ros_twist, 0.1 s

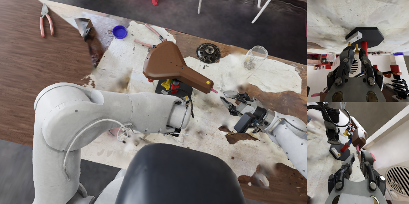R 457 -176 217, 35 94 -2, 67 -23 71, 18. L 439 -18 93, 48 -8 -88, 10 99 -3, 12. Camera 159 27 868, 31 7 -95, 22 -98 0

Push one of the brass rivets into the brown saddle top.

right_twist: {linear: {x: 0.001, y: -0.006, z: -0.003}, angular: {x: 0.33, y: 0.96, z: -0.05}}
right_gripper: {position: 0.018}
left_twist: {linear: {x: -0.017, y: 0.021, z: 0.141}, angular: {x: -0.13, y: 0.05, z: -0.02}}
left_gripper: {position: 0.000}
